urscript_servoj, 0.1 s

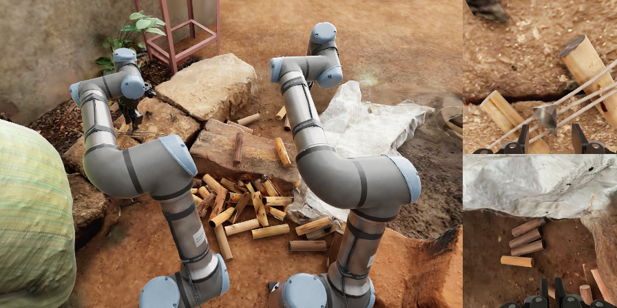R joints -86 -115 -63 -78 81 127, 744 -332 348, 25 -14 -96, -79 55 -28, 11. L joints -67 -122 -65 -88 103 67, 664 410 223, -17 16 -97, -70 -71 1, 46. Camera -103 31 1100, 57 -4 -82, -3 -100 3
servoj([-1.4959, -2.0073, -1.0997, -1.3565, 1.4162, 2.2218]) # right
rq_move(224) # right
servoj([-1.1686, -2.1346, -1.1398, -1.5384, 1.7917, 1.1641]) # left
rq_move(120) # left

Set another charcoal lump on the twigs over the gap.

rq_move(225) # right
servoj([-1.1691, -2.1309, -1.1144, -1.5653, 1.7917, 1.1636]) # left
rq_move(119) # left
